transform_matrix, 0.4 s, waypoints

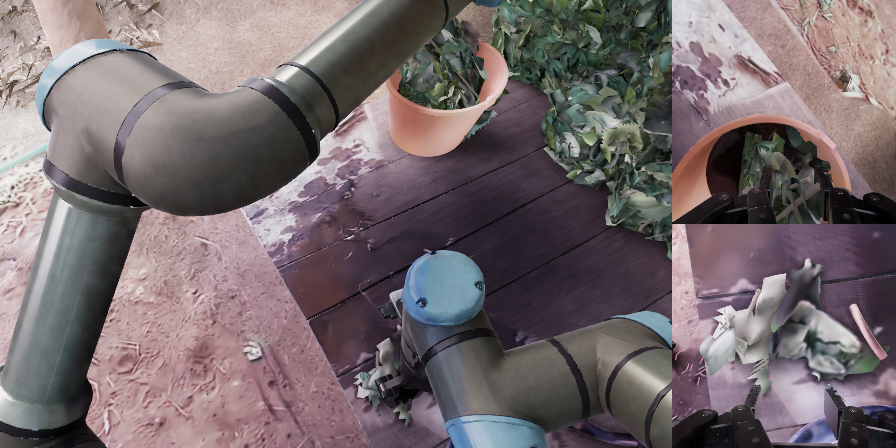R 231 -48 66, -1 0 -100, 49 -87 0, 54. L 809 27 235, 22 3 -98, 98 -2 22, 36. Camera -11 -23 833, 55 16 -82, 17 -98 -8
right matrix: 0.872 0.490 -0.005 0.231 0.490 -0.872 -0.004 -0.048 -0.006 0.001 -1.000 0.066; gripper: 0.054
left matrix: 0.011 0.976 0.218 0.809 0.999 -0.018 0.030 0.027 0.033 0.217 -0.976 0.235; gripper: 0.036

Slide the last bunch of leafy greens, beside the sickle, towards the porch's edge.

right matrix: 0.872 0.490 -0.006 0.231 0.490 -0.872 -0.004 -0.049 -0.007 0.001 -1.000 0.044; gripper: 0.055
left matrix: 0.006 0.914 0.405 0.797 0.999 -0.019 0.029 0.031 0.034 0.405 -0.914 0.280
